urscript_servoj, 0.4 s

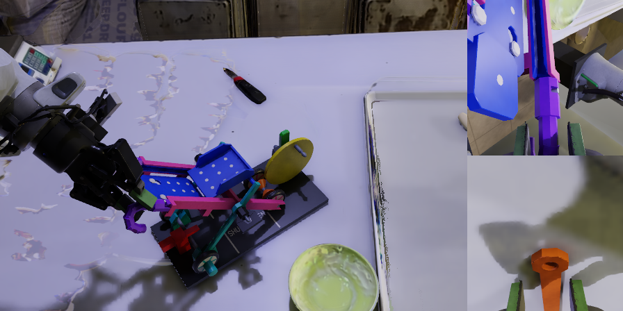R joints -47 39 24 -108 0 118 32, 485 -462 18, -28 41 -87, -82 -57 0, 36. L joints 11 -10 4 -139 -36 92 30, 351 237 273, -30 -70 -65, 11 -70 70, 31. Camera -8 13 846, 62 13 -78, 9 -99 -9
servoj([-0.8181, 0.6841, 0.4154, -1.8888, 0.0072, 2.0619, 0.5514]) # right
rq_move(150) # right
servoj([0.1952, -0.1756, 0.0659, -2.4194, -0.6310, 1.6070, 0.5289]) # left
rq_move(166) # left

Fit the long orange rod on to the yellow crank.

servoj([-0.8169, 0.6817, 0.4149, -1.8895, 0.0037, 2.0526, 0.5587]) # right
rq_move(149) # right
servoj([0.1953, -0.1756, 0.0644, -2.4194, -0.6311, 1.6070, 0.5289]) # left
rq_move(167) # left
